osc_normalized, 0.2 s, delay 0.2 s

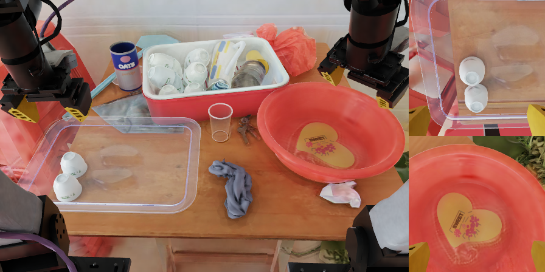R 294 -268 163, 26 -27 -93, -72 -69 0, 80. L 242 276 141, 10 -3 -99, 1 -100 3, 77. Camera -181 -14 499, 72 4 -69, 4 -100 -2

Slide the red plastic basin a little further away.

[0.017, -0.010, -0.142, -0.005, 0.004, -0.207, -0.70, -0.018, 0.003, -0.089, -0.008, 0.049, -0.005, -0.52]
